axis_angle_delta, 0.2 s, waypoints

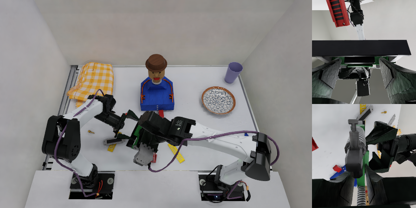R 161 58 211, 12 60 -79, 23 76 61, 20. L 189 90 183, -31 -87 -39, 91 -39 15, 84. Camera -139 -17 935, 53 2 -85, 1 -100 -2

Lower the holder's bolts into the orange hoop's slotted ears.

right position: 0.0 0.0 0.0; rotation: 0.05 -0.64 0.76 0.1; gripper: 0.0
left position: 0.0 -0.2 0.1; rotation: -0.46 -0.69 -0.56 1.0; gripper: 8.4
